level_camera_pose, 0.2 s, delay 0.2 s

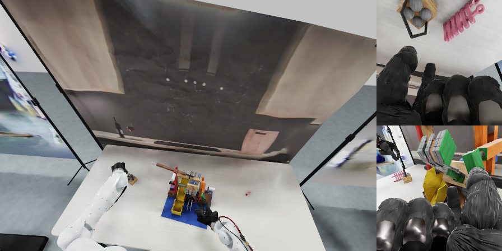R 95 1109 446, -7 -14 99, 79 -61 -3, 27, tips -6 -122 184, -10 -166 183, -4 -125 121, 9 -127 110, 20 -126 101. L -430 1121 657, 37 85 37, -76 4 65, 23, tips 3 124 185, -2 165 183, 1 125 124, 13 124 111, 23 124 101. Camera 1274, 1 71 71, 100 -1 0
R524777361493486599579439497027t500500500i500500500m500500500r500500500l500500500 L393780414537585537424504565023t500500500i500500500m500500500r500500500l500500500

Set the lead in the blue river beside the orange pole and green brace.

R524777361493486599579439497031t501500500i500501500 L384789416529586542415502553026t501501500i500499500
